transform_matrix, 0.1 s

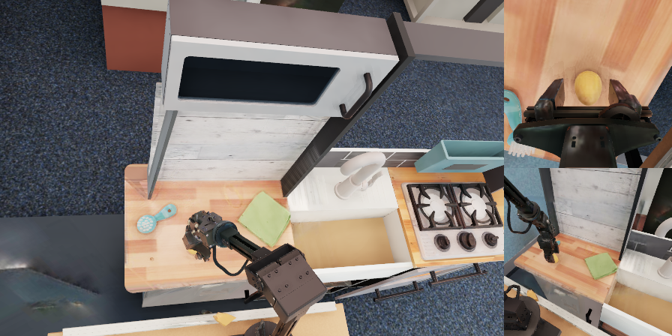R 230 122 28, 1 2 -100, -92 -38 -1, 52. Camera -15 249 941, 42 -26 -87, -6 -96 26
matrix: 0.383 -0.924 0.007 0.230 -0.924 -0.383 0.015 0.122 -0.011 -0.012 -1.000 0.028; gripper: 0.052

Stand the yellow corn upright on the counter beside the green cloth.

matrix: 0.393 -0.920 0.000 0.229 -0.919 -0.393 0.012 0.123 -0.011 -0.005 -1.000 0.021; gripper: 0.011
